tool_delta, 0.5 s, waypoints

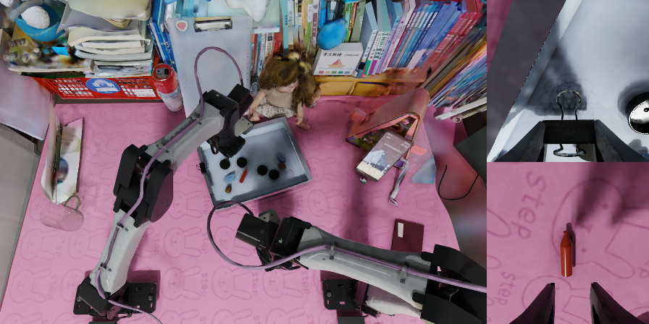R 87 766 54, 1 100 -1, 92 0 40, 25. L -49 794 354, 0 100 1, 76 1 -65, 31. Camera 822, 0 93 37, 100 0 0

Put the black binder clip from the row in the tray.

R505496499501501501499 L497498510500499498486
